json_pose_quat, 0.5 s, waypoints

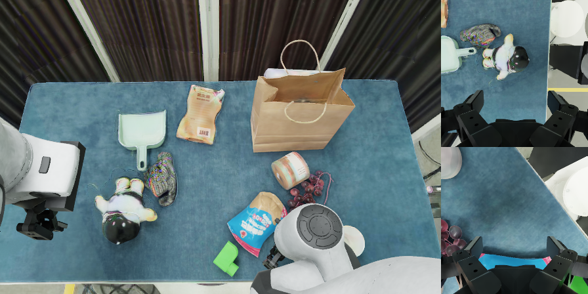R 292 -175 39, 1 0 -100, -77 64 -1, 85. L 330 248 317, 0 0 -100, -100 0 0, 85. Camera 213 -29 866, 38 2 -93, 3 -100 -1
{"right": {"position": [0.292, -0.175, 0.039], "rotation": [0.005, -0.426, 0.905, -0.003], "gripper": 0.085}, "left": {"position": [0.330, 0.248, 0.317], "rotation": [0.000, -0.707, 0.707, 0.003], "gripper": 0.085}}

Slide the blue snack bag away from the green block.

{"right": {"position": [0.331, -0.131, 0.016], "rotation": [0.001, -0.416, 0.909, -0.001]}}
